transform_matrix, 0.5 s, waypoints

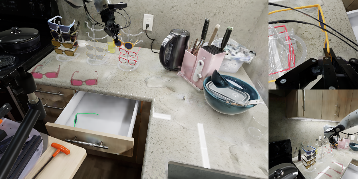R 709 -228 209, -19 -47 -86, -98 15 13, 5. Camera -165 -603 613, 75 22 -63, 32 -95 5
matrix: -0.073 -0.980 -0.186 0.709 -0.866 0.155 -0.475 -0.228 0.494 0.127 -0.860 0.209; gripper: 0.005

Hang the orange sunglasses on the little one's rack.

matrix: 0.022 -0.998 -0.057 0.748 -0.867 0.010 -0.497 -0.231 0.497 0.061 -0.866 0.208; gripper: 0.000
